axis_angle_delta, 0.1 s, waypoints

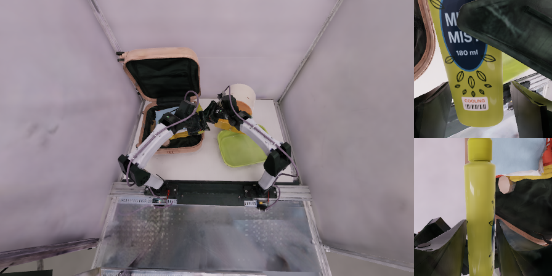R 352 60 287, 44 79 -42, 8 -50 -86, 30. L 283 51 269, 48 -47 -74, 2 -83 55, 61. Camera -165 19 969, 49 1 -87, 2 -100 0

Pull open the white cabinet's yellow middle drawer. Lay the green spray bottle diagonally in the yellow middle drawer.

right position: 0.5 -0.7 -0.6; rotation: -0.71 -0.01 -0.70 2.9; gripper: 0.0
left position: -1.8 1.3 1.3; rotation: 0.80 0.42 0.44 1.9; gripper: 6.2
